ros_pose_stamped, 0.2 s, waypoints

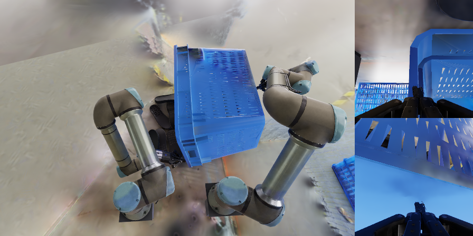R 614 -524 508, 26 57 -77, 94 4 35, 1. L 289 -46 163, -8 -90 -43, 100 -8 -2, 1. Camera -154 12 1458, 52 -2 -85, -5 -100 -1
right_pose: {position: {x: 0.6141, y: -0.5244, z: 0.5082}, orientation: {x: -0.611, y: -0.717, z: -0.323, w: 0.091}}
right_gripper: {position: 0.0006}
left_pose: {position: {x: 0.2894, y: -0.0460, z: 0.1633}, orientation: {x: 0.616, y: 0.577, z: -0.399, w: 0.358}}
left_gripper: {position: 0.0011}

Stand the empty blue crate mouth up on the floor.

right_pose: {position: {x: 0.6136, y: -0.5193, z: 0.5124}, orientation: {x: -0.611, y: -0.717, z: -0.323, w: 0.092}}
right_gripper: {position: 0.0000}
left_pose: {position: {x: 0.2895, y: -0.0440, z: 0.1626}, orientation: {x: 0.616, y: 0.577, z: -0.399, w: 0.358}}
left_gripper: {position: 0.0019}
